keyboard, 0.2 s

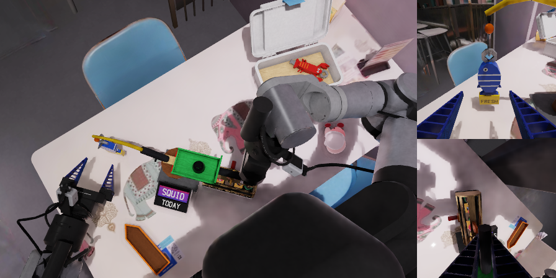R 91 807 93, -9 94 -33, -24 -34 -91, 19. L -305 872 139, 26 18 95, 97 0 -26, 75. Camera 1014, 0 97 24, 100 0 0

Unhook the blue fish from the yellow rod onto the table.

R> x14 L> d10 w16
